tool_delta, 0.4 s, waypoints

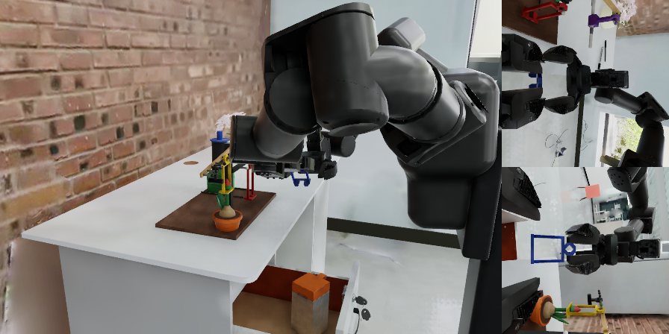R 129 306 1003, -33 5 -94, -94 10 34, 82. L 113 267 968, 35 38 86, 94 -9 -34, 22. Camera 423, 0 27 96, 100 0 0

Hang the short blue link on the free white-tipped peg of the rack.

R505499483495494500500 L500501500499501500478
